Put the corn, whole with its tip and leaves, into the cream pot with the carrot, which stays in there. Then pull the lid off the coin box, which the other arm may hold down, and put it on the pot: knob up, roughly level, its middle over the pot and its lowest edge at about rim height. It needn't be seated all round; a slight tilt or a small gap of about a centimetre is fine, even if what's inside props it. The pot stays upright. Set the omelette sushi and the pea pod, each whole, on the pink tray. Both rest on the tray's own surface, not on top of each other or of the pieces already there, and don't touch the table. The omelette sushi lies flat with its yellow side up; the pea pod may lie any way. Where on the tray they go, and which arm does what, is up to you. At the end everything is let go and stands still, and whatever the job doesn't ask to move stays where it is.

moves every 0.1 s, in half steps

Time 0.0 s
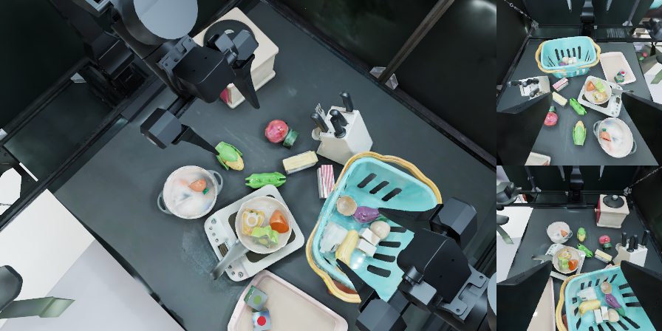C575 R539609254445565553568499573086 L499608292559565453436502423087

L497520505505502503478
L494542511511502509479
L486574520519504516493
L483594526525506520509
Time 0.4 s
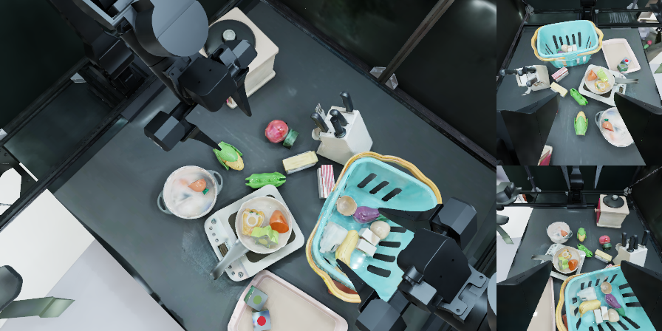C575 R539609254445565553568499573086 L497618295553574458435503424066

L478616530528508526500
L479622531529510528500
L478620530526508527500
L481610527522508526500
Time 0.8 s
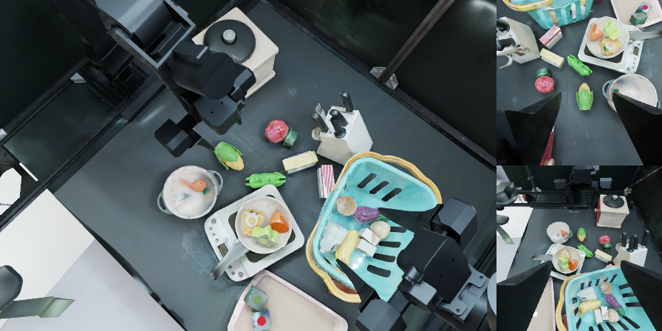C575 R539609254445565553568499573086 L492642301535589471430505429065

L484596522517504523500
L489584518513502518500
L494566511508502512500
L495552507505500509500
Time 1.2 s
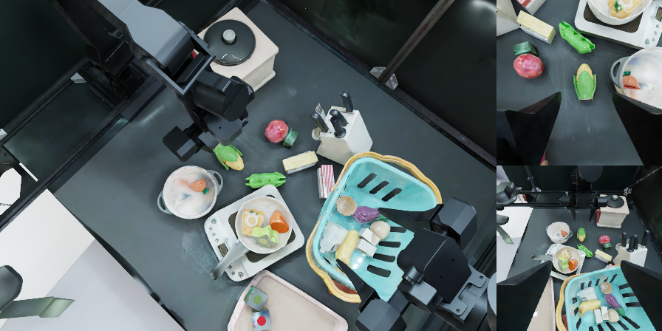C575 R539609254445565553568499573086 L490658304524595478428502430065

L497526503
L500508500
hold
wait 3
L500522503501500504500
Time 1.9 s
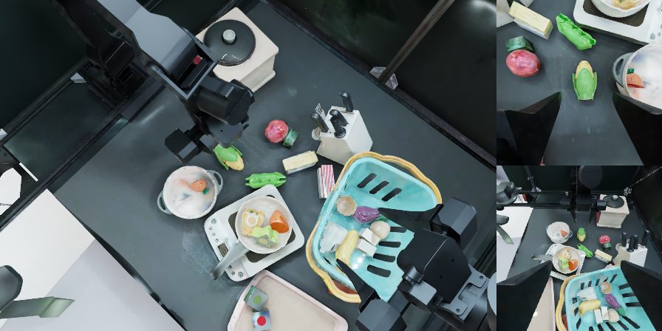C575 R539609254445565553568499573086 L490660305522595479428501430065

L500546506502498506500
L498562501500496506500
L499564496497494505500
L503556492497496503500
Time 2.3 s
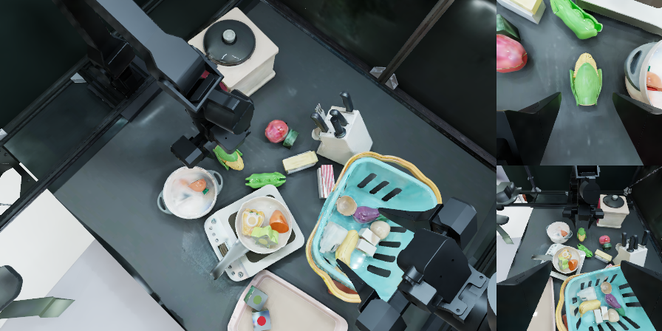C575 R539609254445565553568499573086 L490672305519596479430498428065

L508548491
L508532493
L505522496
L502510499500500500471
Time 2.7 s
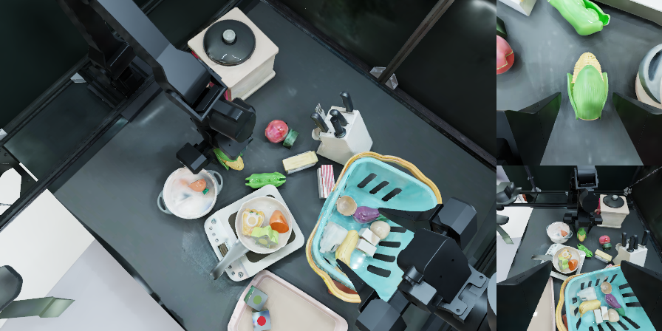C575 R539609254445565553568499573086 L491678304519596479431498428058

L502506499500500500471
L500504500501500502484
hold
hold
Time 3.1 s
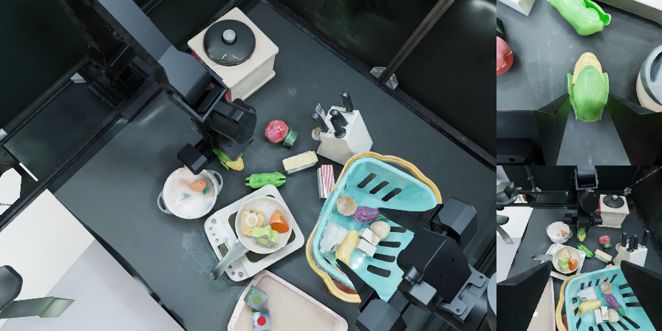C575 R539609254445565553568499573086 L491678303519596479431497428041

hold
L500500500500500500506
L498476501500500500504
L498452501
L499436498499498498500
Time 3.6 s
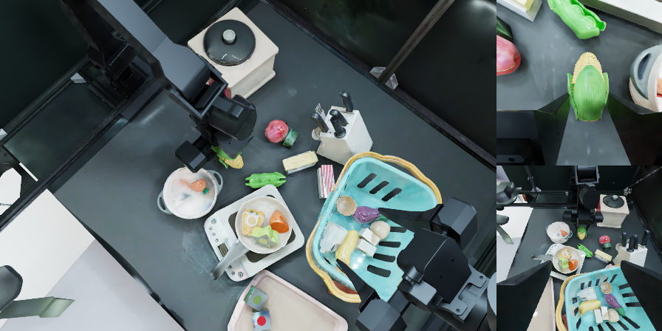C575 R539609254445565553568499573086 L491673304518596479431497428041

L497436497497496500500
L486440483497496503500
L474444473497498503500
L453450448493504504500
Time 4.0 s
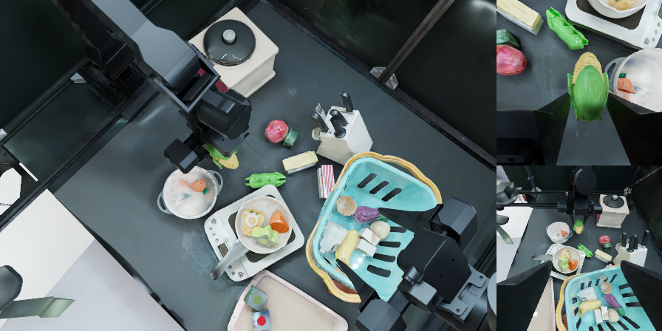C575 R539609254445565553568499573086 L487661299517596477432495427041

L437456433492506507500
L430472428492506507500
L430484428491506508500
L442502439494506508500
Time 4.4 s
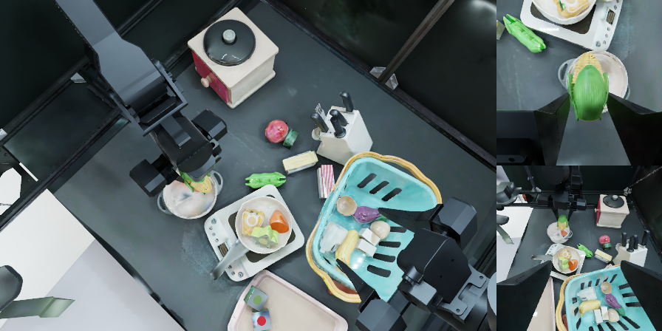C575 R539609254445565553568499573086 L474657285512595472429488430041

L454512450495504507500
L470526465
L479534476497502503500
L492544488
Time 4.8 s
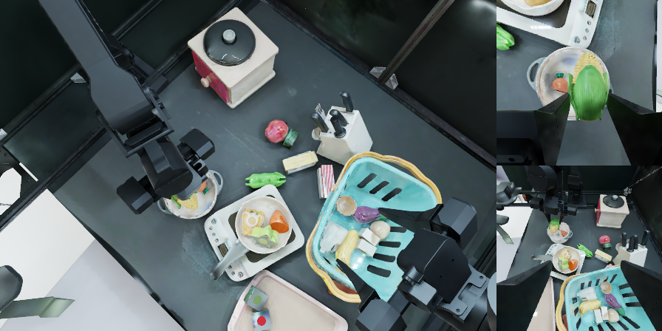C575 R539609254445565553568499573086 L468662279508595470429485432041

L497550497
L500542500
L500530500
L500514500
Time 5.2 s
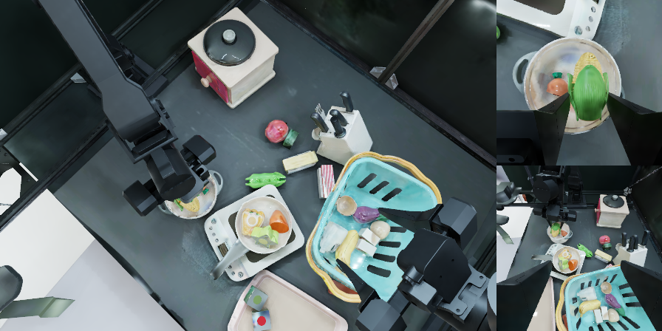C575 R539609254445565553568499573086 L468670279508595470428484432041

L499504498
hold
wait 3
L502502499500500500514
L501502502500500500510
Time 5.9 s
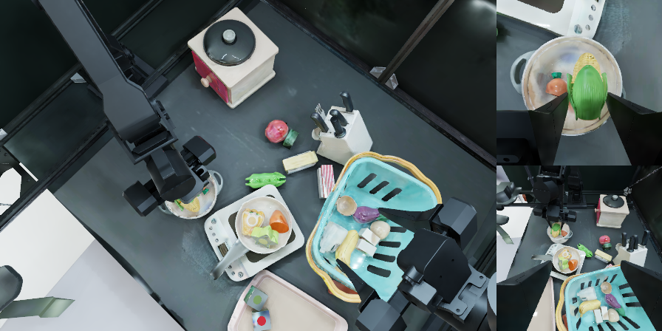C575 R539609254445565553568499573086 L468670279508595470428484432050

L500500500500500500506
hold
L500478500
L500456500
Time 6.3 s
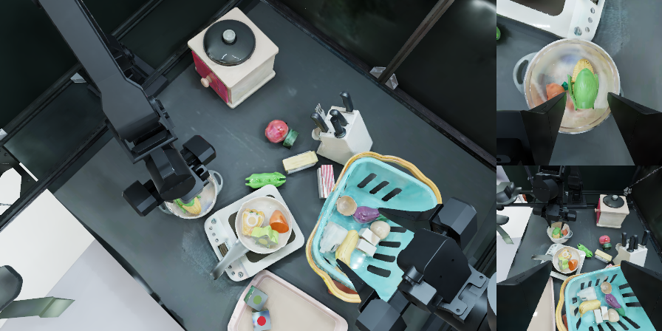C575 R539609254445565553568499573086 L468668279508595470428484432051

R492506518501502502460 L504438507500496500500
R482512534504504505460 L506434519501492502500
R469522559508508506460 L515432548504478505494
R460526577509510508460 L523432570507466508494
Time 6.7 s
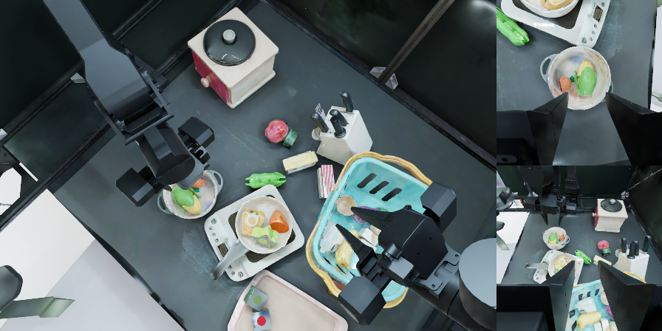C575 R535612262445561556571499571021 L469654285509596472436484425045

R450534596512510508472 L531438597508450509500
R445536605513510509486 L536446615509440511500
R444538606515510511500 L539456625510430512500
R444536606513510512500 L539460625509426513500
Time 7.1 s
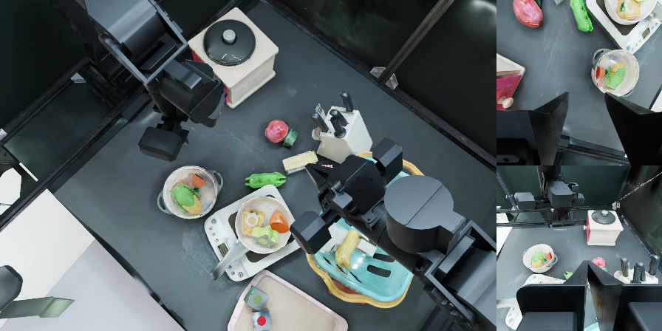C575 R524620283446553565576498565000 L476644308511598483474486404045

R444534606513510512500 L540462626507420515500
R444534606513510509500 L540464626506418513500
R444536606513508509500 L539466628506416513500
R444534606515508511500 L538468626506414513500
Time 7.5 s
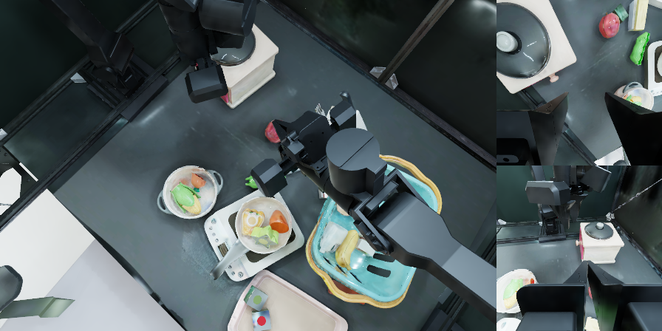C575 R512629304447543573580497560000 L484636333509599493532491406045

R445536605513508509500 L535472620503420513500
R447536601513508509500 L534480613503426513500
R452534594511506509500 L530492596502438511500
R452534589511506509500 L527502583502448509500
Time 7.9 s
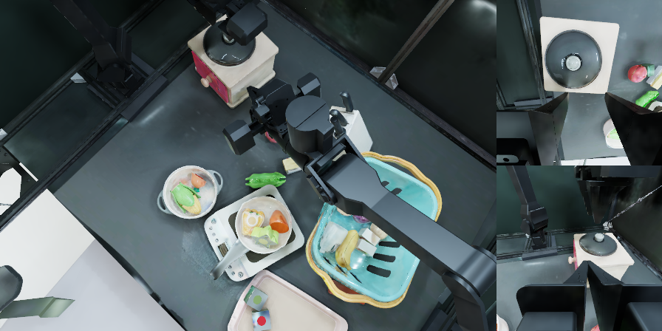C575 R502637324448533579583497556000 L490633354503600498573497432045

R459532575509506508500 L518518561501462507500
R466530564508504506500 L513528542500474506500
R475528548507502505500 L507522520500488503500
R482528537 L501508507
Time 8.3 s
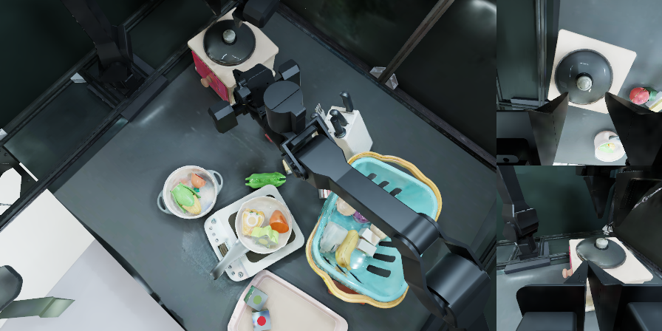C575 R495644336449528582584498553000 L492637361500600499583499444045

R490518519
R494504505
R499494498
hold
